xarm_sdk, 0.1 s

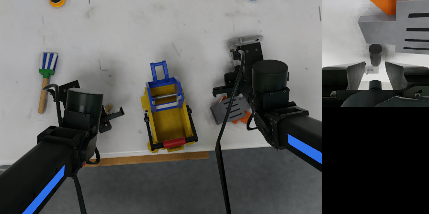R 526 -169 21, 70 8 -71, -16 99 -4, 37. L 414 202 22, 39 14 -91, -33 94 0, 27. Camera 261 33 759, 24 -1 -97, -2 -100 0
right.set_servo_cartesian([525.8, -168.6, 21.3, -176.9, 44.4, -168.7])
right.set_gripper_position(375)
left.set_servo_cartesian([413.9, 201.9, 22.3, 179.9, 24.5, -160.9])
left.set_gripper_position(269)

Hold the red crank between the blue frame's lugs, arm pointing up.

right.set_servo_cartesian([527.7, -167.6, 14.9, -177.4, 44.4, -168.9])
right.set_gripper_position(368)
left.set_servo_cartesian([416.1, 201.0, 15.8, 180.0, 24.6, -161.0])
left.set_gripper_position(276)
